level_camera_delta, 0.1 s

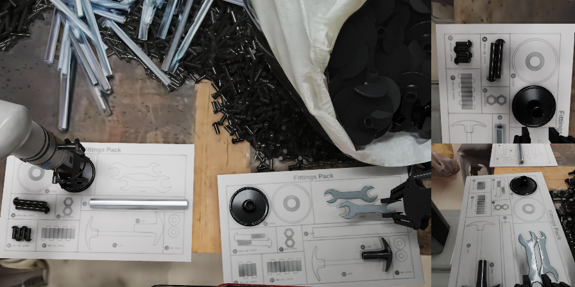R 317 971 115, -55 83 -3, -4 0 100, 20. L -250 980 187, 13 99 -1, 2 0 100, 32. Camera 1034, 0 97 24, 100 0 0

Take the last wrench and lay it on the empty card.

R505511501500499500480 L500499502500500500501
